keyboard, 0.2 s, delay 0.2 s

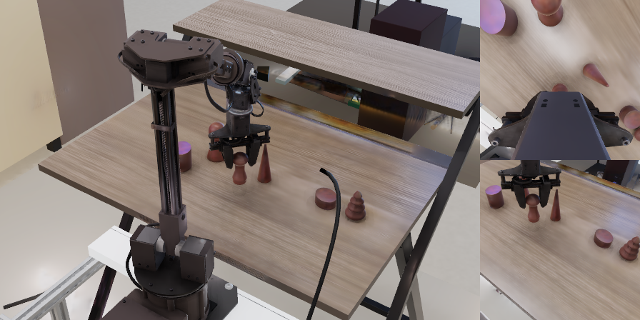R 0 609 849, -1 100 1, 97 1 25, 27. Camera 680, 0 59 81, 100 0 0

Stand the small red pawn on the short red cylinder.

> d29 r3 s6 e4 x27
